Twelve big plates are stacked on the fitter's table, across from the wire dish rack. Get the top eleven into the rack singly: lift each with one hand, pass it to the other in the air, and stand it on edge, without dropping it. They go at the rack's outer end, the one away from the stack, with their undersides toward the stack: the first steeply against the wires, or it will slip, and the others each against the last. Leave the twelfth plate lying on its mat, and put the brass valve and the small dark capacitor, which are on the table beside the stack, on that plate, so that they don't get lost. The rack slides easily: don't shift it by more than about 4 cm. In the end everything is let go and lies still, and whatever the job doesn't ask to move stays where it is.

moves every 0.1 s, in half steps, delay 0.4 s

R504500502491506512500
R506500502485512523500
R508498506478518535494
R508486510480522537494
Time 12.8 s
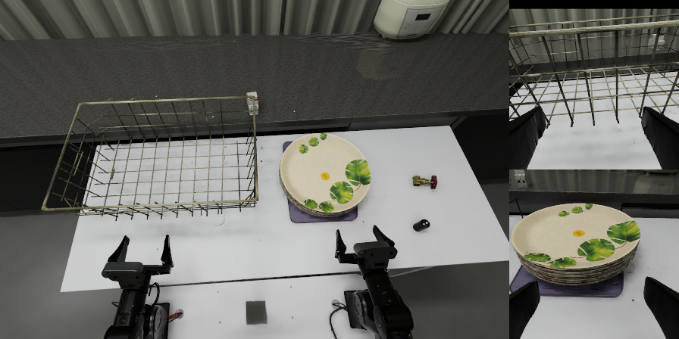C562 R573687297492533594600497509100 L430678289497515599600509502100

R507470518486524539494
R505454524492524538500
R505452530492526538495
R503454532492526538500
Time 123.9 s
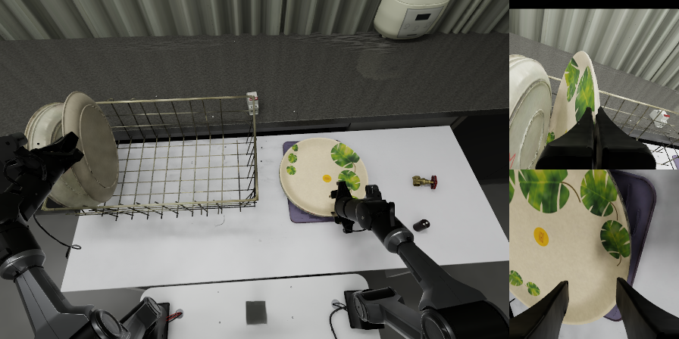C562 R563697319490589543513545411045 L397625333504527596594467505003

R521546473481496487500 L516490507507508482499
R521546473481496487500 L516488507507510482499
R519546473481496487500 L518488507507510482499
R519546473481496487500 L518488505507510482499
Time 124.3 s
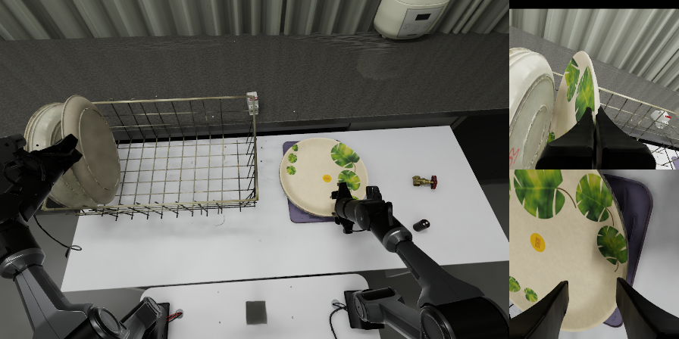C562 R563698319491590543513544411045 L396627333503528596593465507003

R517536475484498491500 L520486505509510484499
R511522480488498493500 L520486503507508486499
R507512488492498496500 L516488503504506490499
R502506492 L510494500502504494499
R500502496 L506496500
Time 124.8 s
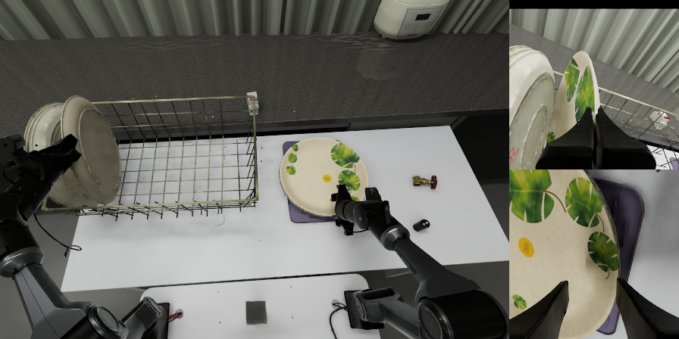C562 R565702317494592539515539409045 L396627334505527596592461506003

L504496500
hold
hold
hold
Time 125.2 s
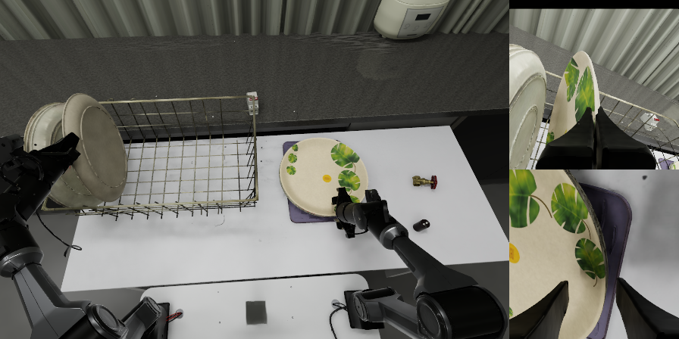C562 R566704316496593536517536408045 L398626334508525596590457503003

R500520496 L474512505496508506499
R502538490496500500500 L448526510492516510499
R502534494 L454526508492516510499
R500532504 L456530504492520508499
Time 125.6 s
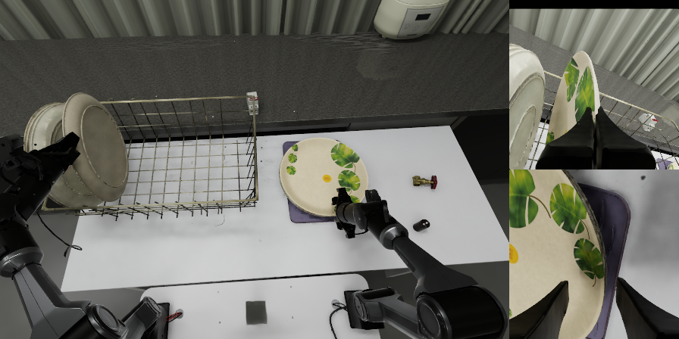C562 R566704316496593535517536408045 L398626334508525596590457503003

R498532510506500502500 L462530502490524506499
R498530510506500502500 L480534501494524504499
R500528504 L492538496496516504499
R505532478 L494526496500508504514
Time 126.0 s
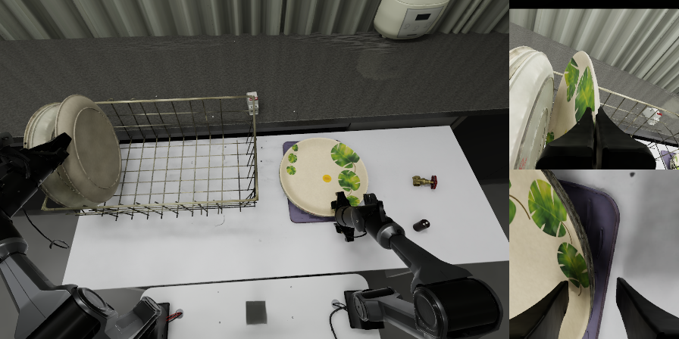C562 R566709314496594533517533407045 L389629336514529595591459499003

R508538454 L492514496500502504510
R511534438500502500500 L484514495500500502505
R513530427500502500500 L480514495498498500500
R514528415502502502500 L476512495496498502500
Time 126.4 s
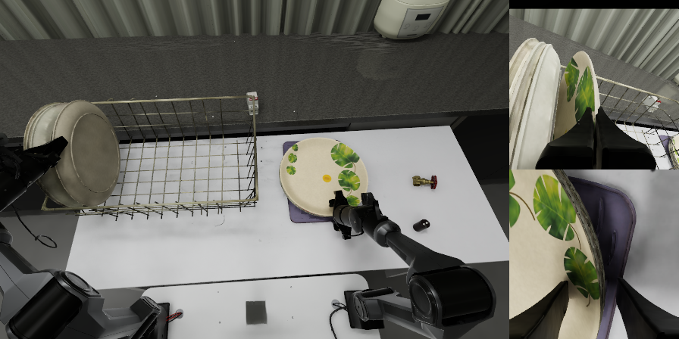C562 R566711318495592539517539409045 L386633336523531592591459491006

R516528409502500500500 L472508495496496502500
R514530419506498500492 L474504495496496502500
R511530432510500502492 L474502495494496504500
R510530446514500503481 L480502493494496504500
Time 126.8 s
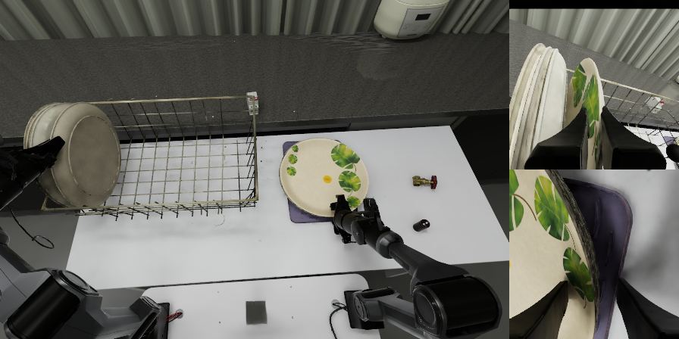C562 R566711315493586550515551415046 L382633336521530593592461493012

R508528456516500503484 L484500493494496504500
R505510476516500503477 L486486493494496504500
R502494492514500501483 L484472495494494506500
R504498490504500498488 L486452493492490504505
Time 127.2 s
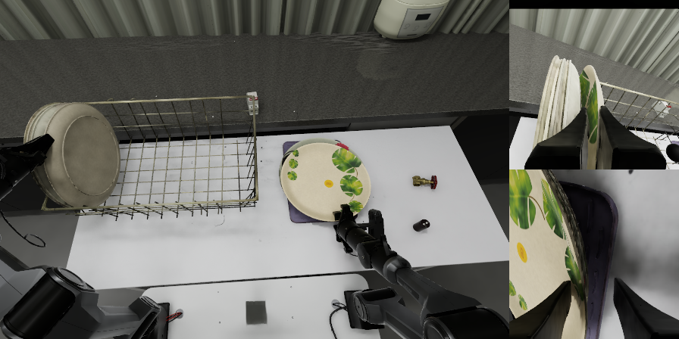C562 R567708312490575566513566426033 L377630336517530594593464495012

R505504484498500498495 L490440492492486502505
R505502486 L492436492492484498500
R505502486494500498493 L524458495494494510500
R503504486494498498493 L554480499495504522500
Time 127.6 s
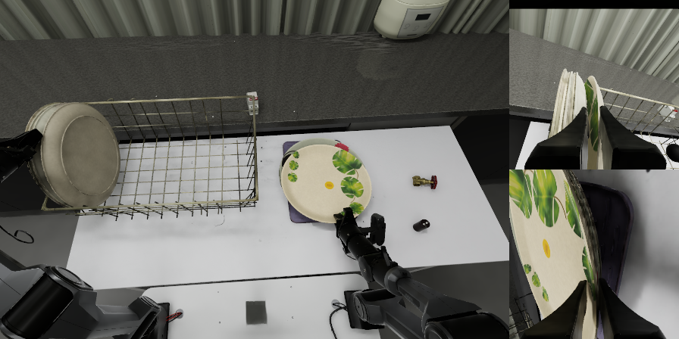C562 R567705312489566575511575435008 L374623336512531594594467499014

R503506488494498498494 L558496501495508524500
R503494488498498498494 L566498499497510530507
R502480490502498496495 L568502499499510532507
R502482490502498496495 L554508500499508530500
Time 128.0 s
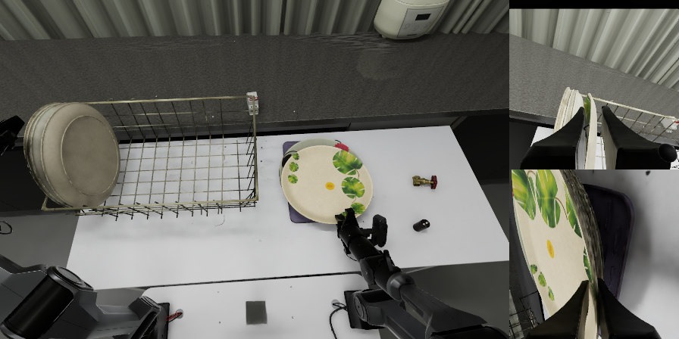C562 R567703311489565575510576436006 L376613335507532594595470503016

R504470506504502500500 L548508500499506528500
R505448528512508507500 L544510500499506528500
R504428546518512511500 L550512502499506530500
R502438540516510511497 L528514503499502522500
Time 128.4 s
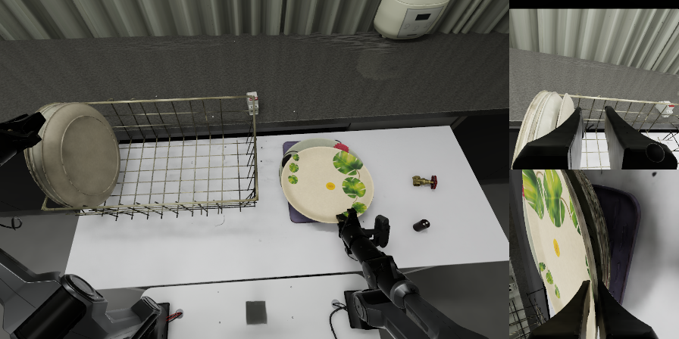C562 R567700310488563577511578438004 L390610335512533594599485492023

R500430542520510511498 L528516501499502522507
R500410548525508513498 L532518501499502524507
R497388560531508513498 L544518502501504528500
R497396556532506511498 L526518503499500522500
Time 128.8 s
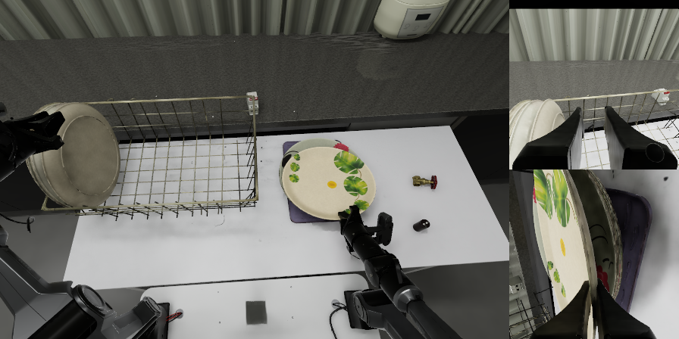C562 R567695313489562578507578438002 L400608335515533593599498484023

R493382560535504512498 L524518503501502524500
R489372558537504514498 L528522503501502526500
R487358561539502514498 L538524504501506528500
R488378553537500512498 L522520505501500522500
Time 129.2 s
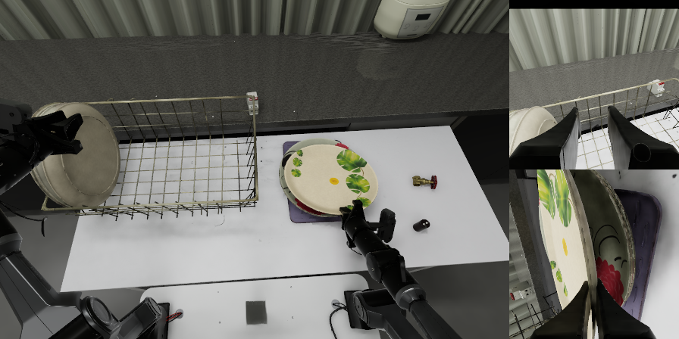C562 R567690315490561578501579439002 L410608334518534592597510478029

R482376549535498512498 L520522505501500522506
R474370547535494514498 L526524503501502526506
R468354551537492514498 L536526504503506530500
R476372545535494512498 L518522505501500524500
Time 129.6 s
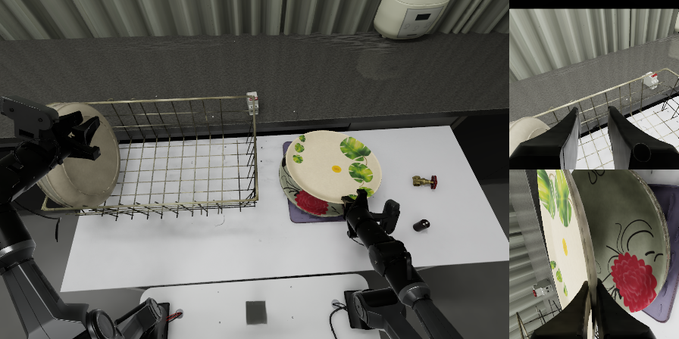C562 R567680320489556582497582443002 L419609333521534591593520470029

R470372543536490510498 L516524507503500522500
R462370542534486508498 L520526505503502524500
R456362546534484508498 L530526505505504528500
R470380541532490505498 L514522509505500524500
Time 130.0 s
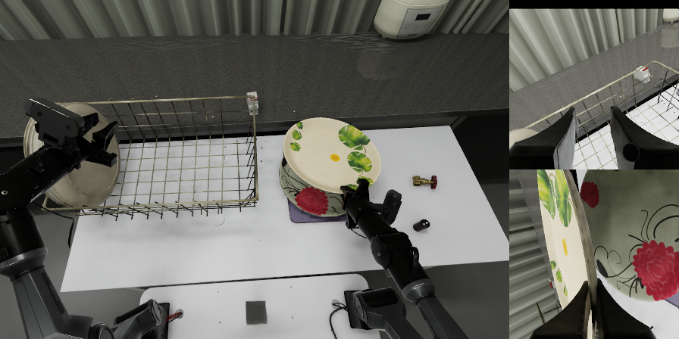C562 R563670324485552584494584446002 L428610331525536590588531464034

R466386540530488505498 L514522509505500524507
R456386540526484505498 L520524507507502526507
R444378543526480505498 L530526505507506530500
R460392536526488505498 L512522511507500524500
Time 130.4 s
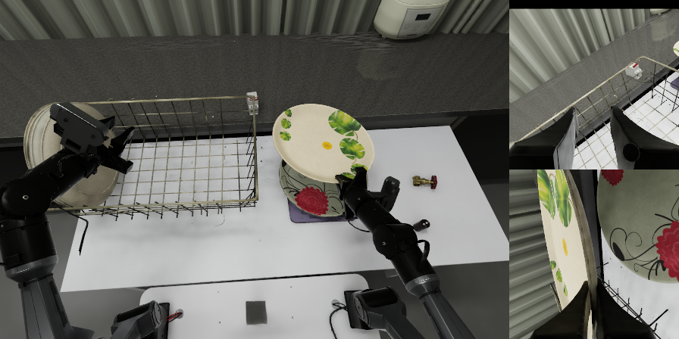C562 R556660327475548584496586449002 L436611330528536589581540458034

R458398536526488505498 L512522511507500524500
R448400540524484505498 L518524511509502526500
R434394541524478505498 L528524507511506531500
R452402534524486507498 L511518513511502525500
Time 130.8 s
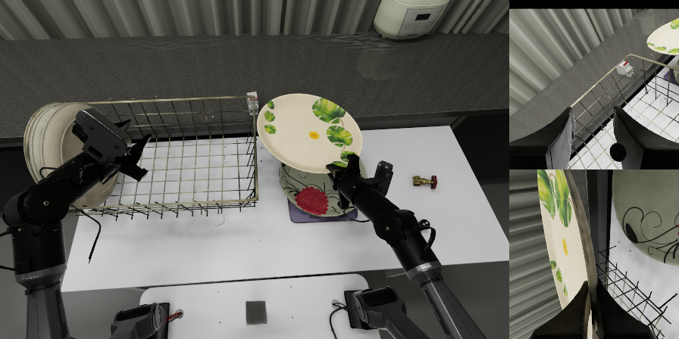C562 R548652331465548581502586450002 L444613328532538587573549452041

R450406532522484507498 L511518513513502527507
R440408535520482507498 L520520511513504529507
R428406537520476507498 L530522509515506531500
R420406536520474509498 L532522509517508531500
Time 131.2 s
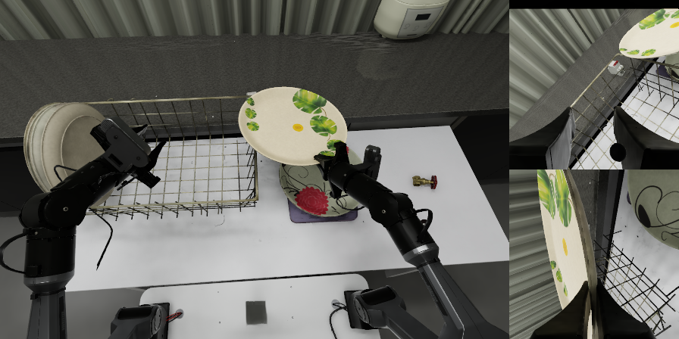C562 R539647334455549575510586450002 L451615326535539585564556448041

R416410534520474509498 L534522510519508531500
R416412532520474511498 L532520511519510531500
R415416530518474511498 L534518510519510529506
R413420528515474513498 L536518510521510529506
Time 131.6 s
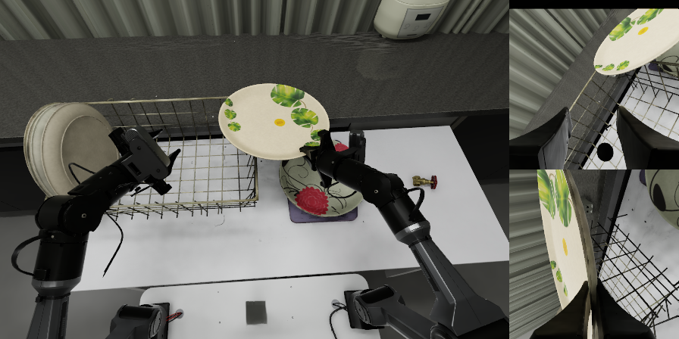C562 R529644338446551567520585451002 L459618324538540583552565444047

R417420526515476515498 L534516512521510529500
R439418517515484517498 L517510515519504523500
R447418514515488517498 L513508517519502521500
R453416510517490517498 L513508519519502519500
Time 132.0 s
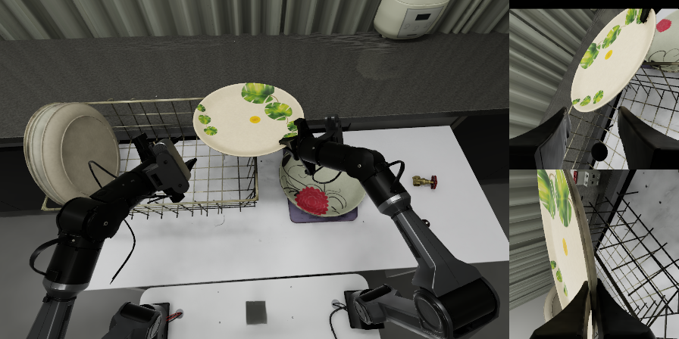C562 R515643343437554555531583453002 L468622321543542580538572442052

R454416508517490519498 L513508521519502517500
R460416506517492519498 L509506520519502517500
R464418504515494519498 L507506522517500515500
R468418501515494519498 L505504522517500515500
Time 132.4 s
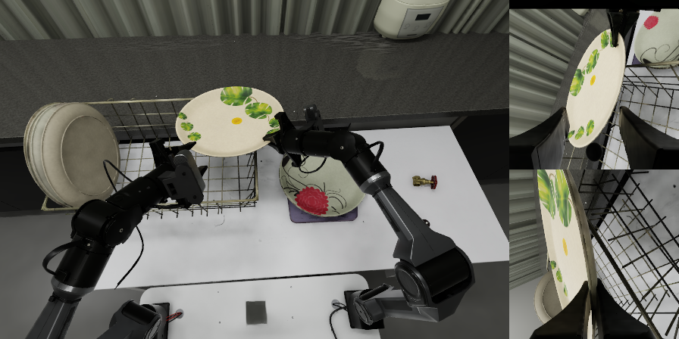C562 R506645346432557546537581454002 L473624319545544578528577442052

R470418499513494519498 L505504524517500513500
R472420497513496519498 L505504524517500513500
R470422497513496519498 L505504524517500513500
R470422495513496521498 L505504526517500513500
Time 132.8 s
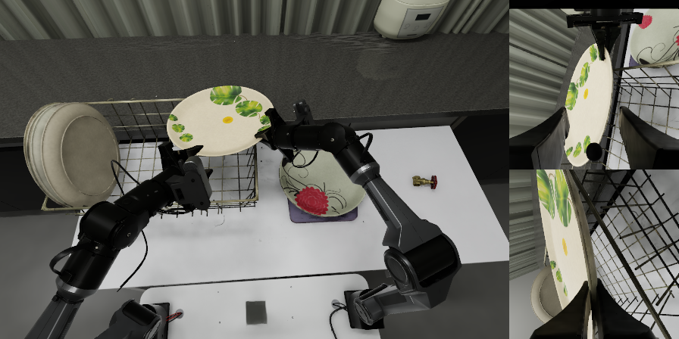C562 R502645348430557543539581456002 L475625318546544577522579442052

R478422493513498521498 L501504526517498513500
R484422493513500519498 L499502528516496511500
R488420491513500519498 L497502528516496511500
R488420491513500521498 L497500528516496509500
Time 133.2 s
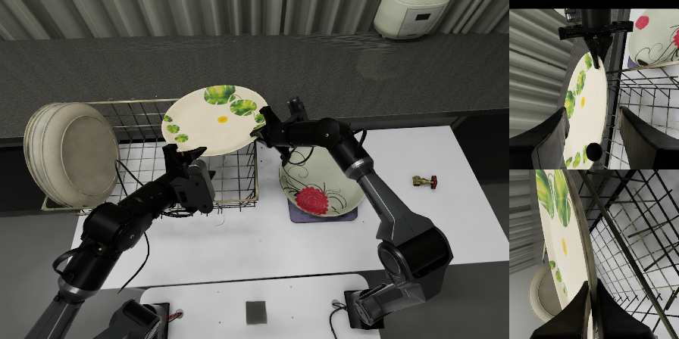C562 R499645349429558540541581457002 L477625317547544577520580443052

R488422491513500521498 L497500528516496509500
R490422492513502519498 L497500528516496509500
R492426494513502517498 L495498524514498509500
R494434494511502515498 L495494518512498507500
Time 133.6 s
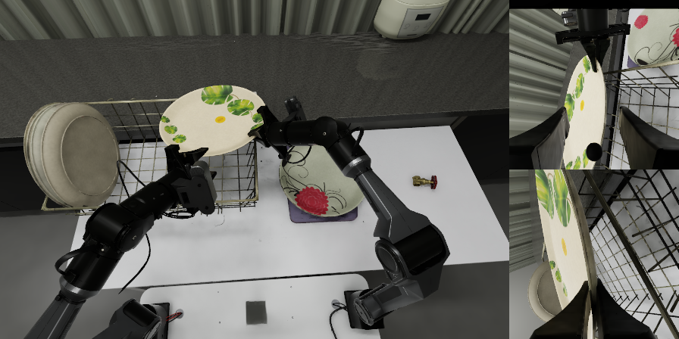C562 R498646349428558540541581458002 L477626317546544577519580443052

R498448498509502512498 L496492510510498504500
R500470502506502506498 L496494506506500502500
R500492504 L498498502
R502502504
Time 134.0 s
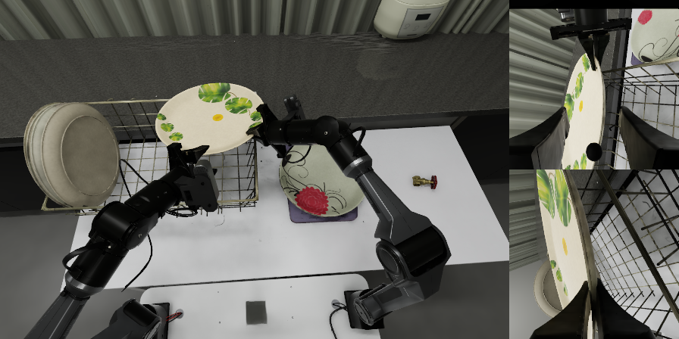C562 R497640348425553540537583460002 L477627320545542579518582446052

R502506502
R502506502
R502506502
R502506502
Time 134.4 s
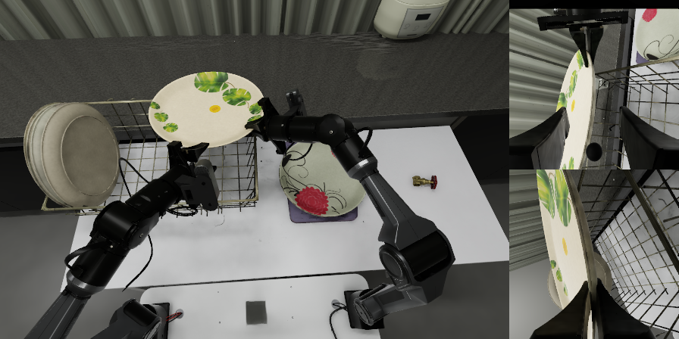C562 R496636348424549542534586462002 L477626321544540580516584449052

R500504502
R500504502
hold
hold
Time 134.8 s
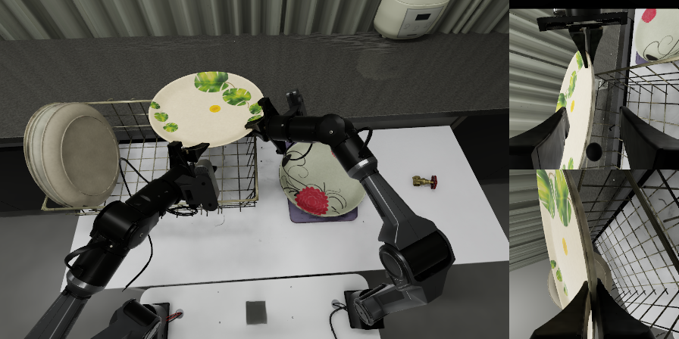C562 R496636348424549542534586462002 L477626321544541580516584448052

hold
L513510525500498500490
L526522549500498500490
L531526562500498500495
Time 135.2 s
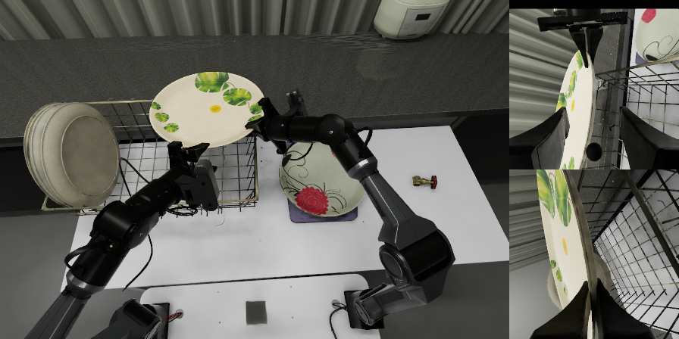C562 R497636348424550543535586462002 L477626321544541580516584448052

L531522566502500500489
L531514564504500498489
L524502549506500496485
L517494533506500496489
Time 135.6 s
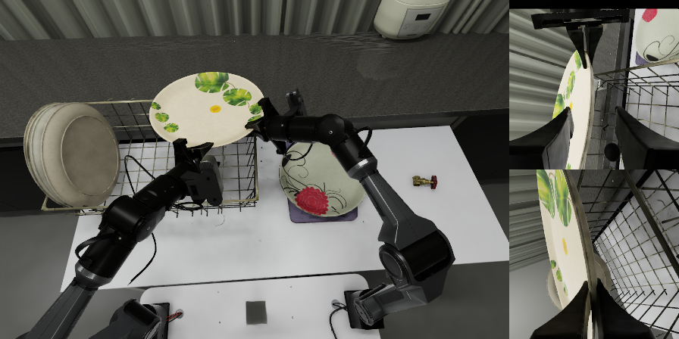C562 R497636348424550542535586461002 L480631326544542579516583447043

L507484514506500496485
L504478504506500496489
L500480500504500498495
L500482498
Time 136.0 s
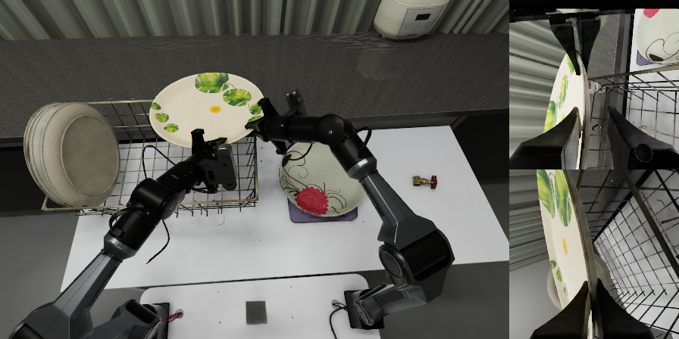C562 R496636348424550542535585461002 L485636335544543579515583446023

L500482498
L500482498
L500486498502500498487
L498492496500500498487
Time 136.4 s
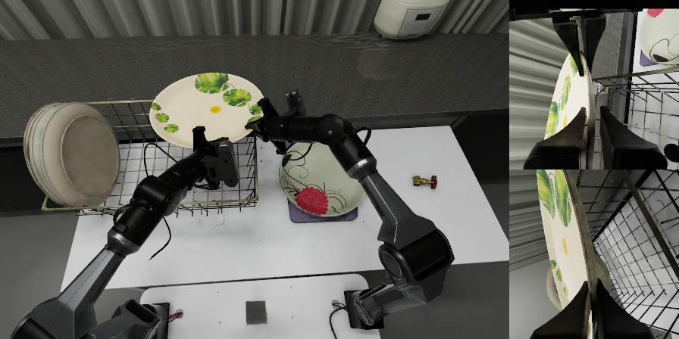C562 R496636349424550542535585461002 L485635336544542580516584448013

L498496496
L498498496
L498496496
R502500500500500500520 L498498498
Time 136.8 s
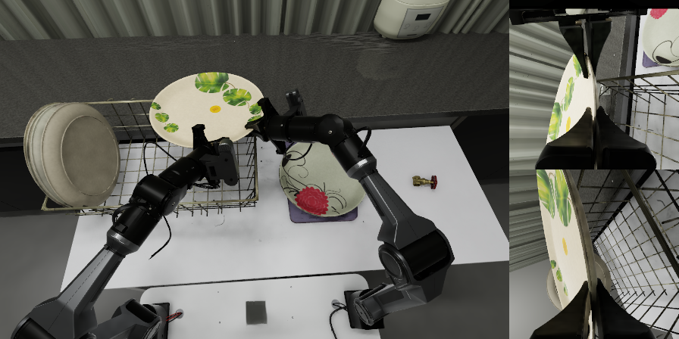C562 R496636349424550542535586461002 L485634336544540580517584448003

R502500500500500500520
R502502498500500500513 L500496498
R500508498 L500492502
R502508498 L498492502
R502508498 L500492502
R500508498 L500492502
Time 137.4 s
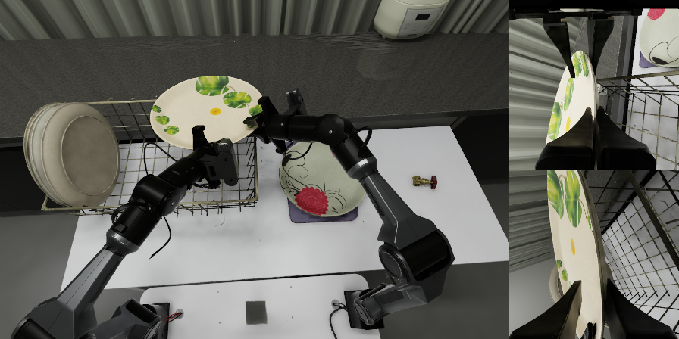C562 R496635349424549543534586462021 L485635336544542579518582446003

R523494483498498498505 L500492502
R545482470498498500505 L500494502
R541486474 L500494502
R545486470 L478482501501492488498
R552486466494498496500 L454468500495484474498
R558522467488504491505 L438458497492480464498
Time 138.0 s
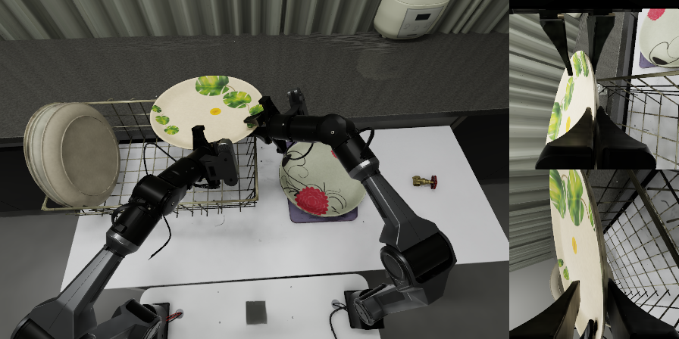C562 R499632347424547544533587463025 L485634336544542579518583447003

R555560471483510485505 L436452495490478457498
R539572484481510485500 L458468492491484468498
R541584490479514483500 L460472492491486468498
R548590492477518483500 L456472492490484463498
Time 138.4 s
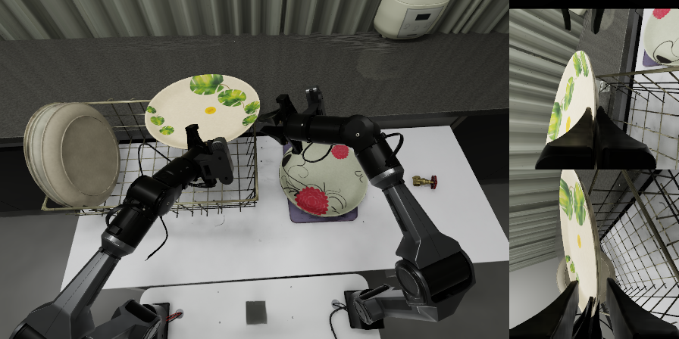C562 R508626342424546546532588465028 L479631336542539582528581448003

R542578496481514485500 L464478492491488468498
R544580496481516485500 L462476492492488466498
R548586492479518483500 L456474492490486461498
R542578494481516485500 L468480493489490467498
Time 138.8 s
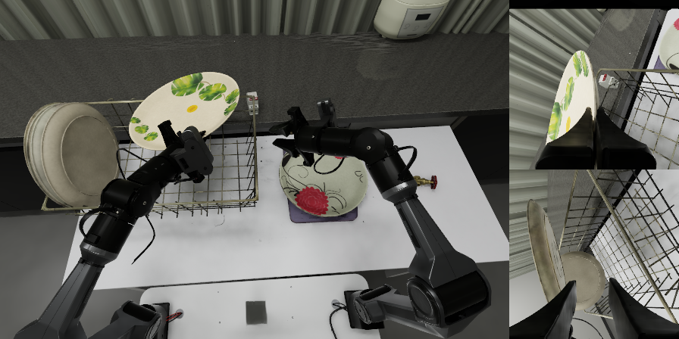C562 R514634337430554547535583456030 L470625335540535585546573449003

R544584494479516483505 L464478492492490466498
R550590492479516483505 L462474492492488462498
R544580494481514485500 L474476493492492466498
R546586492479516483500 L470476493492492464498
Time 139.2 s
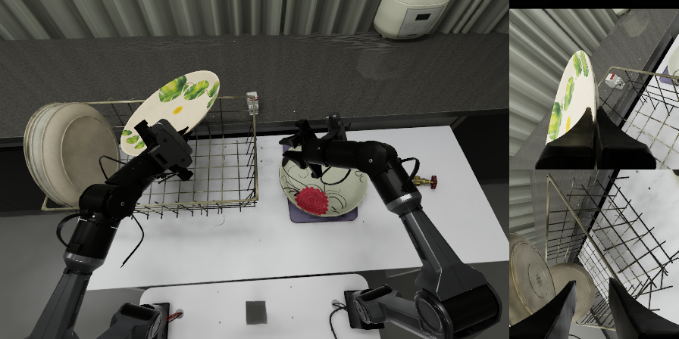C562 R521642335437561548536578448030 L462621335537531588562562452003

R552590490479518481500 L464472490492492458498
R546582492481516483500 L474474491494496464498
R549586490479516483500 L472470491494494460498
R555592489479518481500 L468468493494494458498
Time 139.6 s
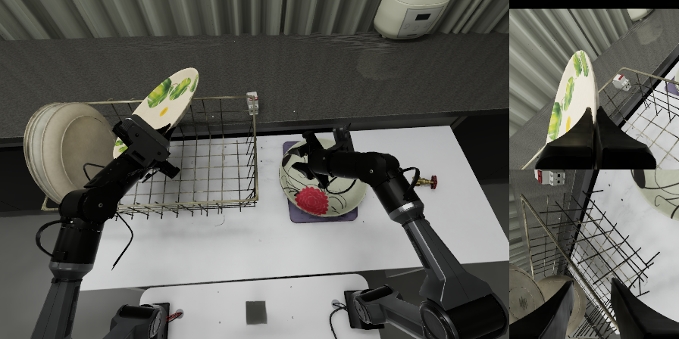C562 R527650332444567549535573441034 L455618334534528590574551456003

R547584490479516483500 L480472493494498462498
R551588488479516481500 L474470495496498458498
R557592485477518481500 L468470495496498454498
R551584488479514481500 L480476495496500458498
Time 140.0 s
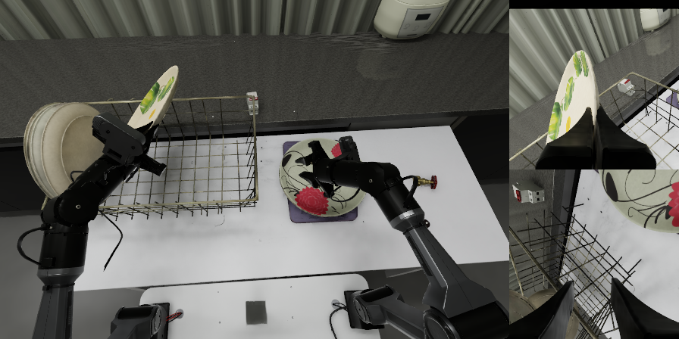C562 R533659330452573549534567434034 L446614332531524592585537461003

R553588484479516481505 L474478499496500456498
R559592483477516479505 L466480500496500452498
R551584484479514481500 L476484501496502456498
R555588483479514479500 L468492507496500454498
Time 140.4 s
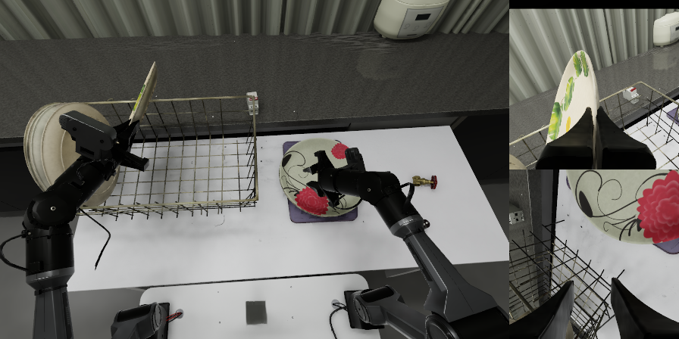C562 R539667327460579547531560427034 L437610332527520594592522469003

R561594479477516479500 L457502510494500452498
R555584481479514481500 L469506511494504456498
R555584479477514479500 L465518514492502454498
R557588477477516479500 L461528516490500451498
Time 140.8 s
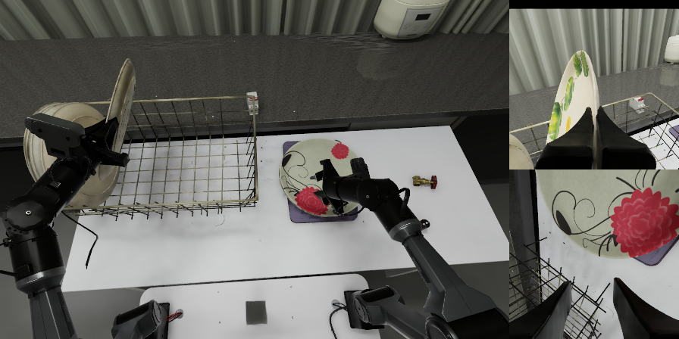C562 R545675325468583546528555421039 L428608331522516596597509477003

R555586477477514479500 L467530515490502453498
R555590475475514479500 L463540514490502451498
R555592475475512479500 L463544512490502453498
R555592473473512479500 L469544513490502453498
